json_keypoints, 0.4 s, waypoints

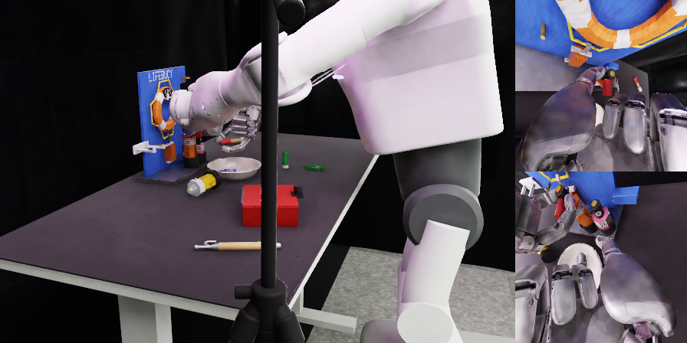R 500 -69 78, 72 57 -40, 68 -70 23, 39, tips -54 -71 197, -49 -119 197, -28 -78 95, -8 -81 90, 11 -88 80. L 574 -19 111, 85 -41 -34, -41 -91 8, 16, tips -46 86 188, -46 113 189, -28 84 91, -7 86 85, 10 93 75. Camera -27 1183 391, 30 -91 -28, -95 -31 0
{"right": {"points": [413.6, -137.1, 126.2, 479.5, -48.4, 70.9, 519.8, -89.7, 84.4], "thumb": [-54.1, -70.7, 196.8], "index": [-49.4, -119.3, 196.7], "middle": [-28.2, -78.2, 95.3], "ring": [-7.9, -80.7, 89.9], "little": [11.0, -88.4, 80.3]}, "left": {"points": [472.6, 30.7, 151.6, 566.9, -35.1, 112.8, 581.8, -2.1, 109.9], "thumb": [-45.8, 86.3, 187.5], "index": [-45.9, 112.9, 189.2], "middle": [-28.4, 83.8, 91.0], "ring": [-7.2, 86.0, 85.3], "little": [10.4, 93.1, 74.7]}}

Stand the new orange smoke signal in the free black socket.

{"right": {"points": [413.7, -137.0, 126.0, 478.9, -47.5, 70.5, 520.7, -90.4, 84.6], "thumb": [-54.1, -70.8, 196.8], "index": [-49.4, -119.2, 196.6]}, "left": {"points": [472.5, 30.8, 143.8, 570.2, -27.5, 104.4, 578.4, -9.4, 102.9], "thumb": [-45.8, 86.3, 187.6]}}
